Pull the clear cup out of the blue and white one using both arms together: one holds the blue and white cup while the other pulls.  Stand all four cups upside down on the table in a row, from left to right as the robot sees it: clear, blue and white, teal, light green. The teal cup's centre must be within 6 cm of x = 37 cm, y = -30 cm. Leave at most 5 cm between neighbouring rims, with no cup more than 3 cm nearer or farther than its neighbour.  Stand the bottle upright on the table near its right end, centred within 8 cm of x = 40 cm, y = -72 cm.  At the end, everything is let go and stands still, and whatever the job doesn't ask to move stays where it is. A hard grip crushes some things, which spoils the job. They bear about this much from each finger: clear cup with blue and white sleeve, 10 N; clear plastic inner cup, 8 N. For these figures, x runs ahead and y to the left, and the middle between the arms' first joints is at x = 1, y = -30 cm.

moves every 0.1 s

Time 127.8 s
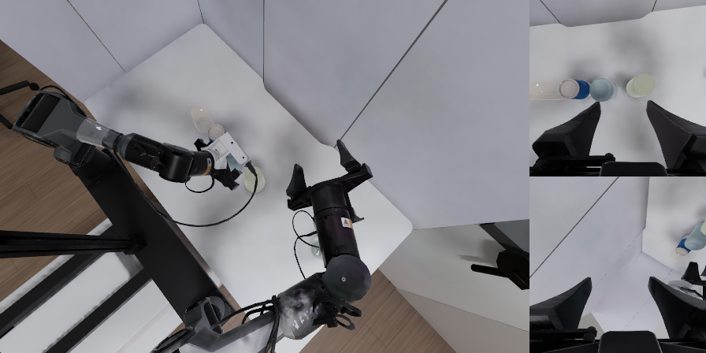C574 R527611292498533594428565476093 L476664307534589530562502422073

hold
hold
hold
hold
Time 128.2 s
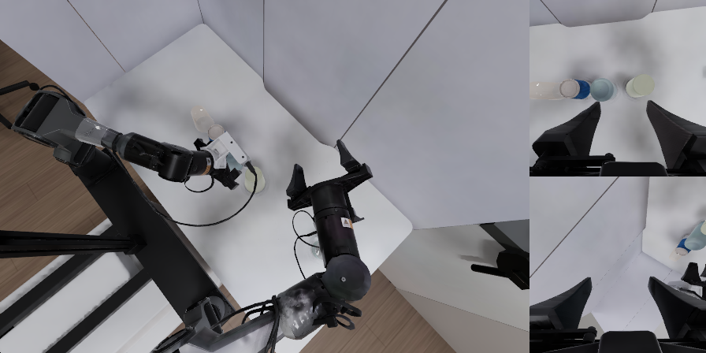C574 R527611292498533594428565476093 L475664307534589529562502422073

hold
hold
hold
hold
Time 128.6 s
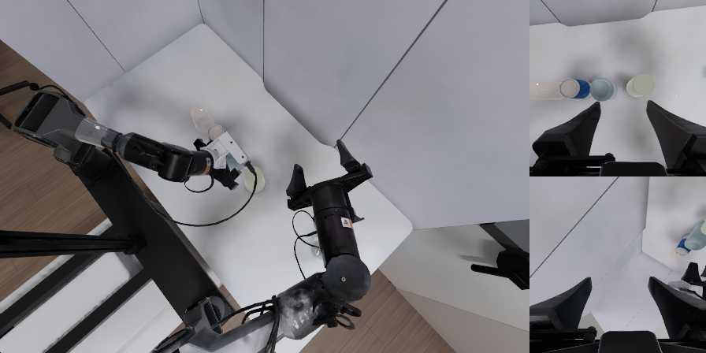C574 R527611292498533594428565476093 L475664307534589529562502422073

hold
hold
hold
hold
